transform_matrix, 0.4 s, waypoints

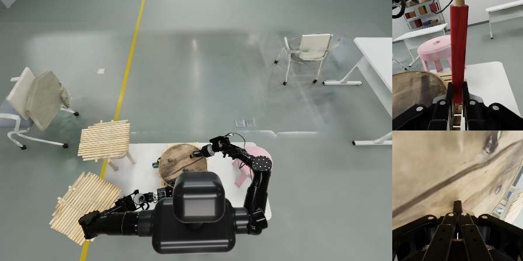R 412 4 286, 5 72 -69, -30 67 68, 0. L 190 40 311, 19 -97 -15, -96 -15 -24, 13. Camera -95 5 1431, 52 -3 -85, -2 -100 2
right matrix: -0.953 -0.297 0.053 0.412 -0.168 0.670 0.723 0.004 -0.250 0.681 -0.688 0.286; gripper: 0.000
left matrix: -0.213 -0.959 0.188 0.190 -0.190 -0.149 -0.970 0.040 0.958 -0.243 -0.151 0.311; gripper: 0.013

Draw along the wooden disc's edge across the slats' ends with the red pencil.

right matrix: -0.954 -0.297 0.052 0.411 -0.175 0.684 0.708 0.001 -0.245 0.666 -0.704 0.280
left matrix: -0.223 -0.959 0.173 0.203 -0.227 -0.122 -0.966 -0.002 0.948 -0.255 -0.191 0.311; gripper: 0.000
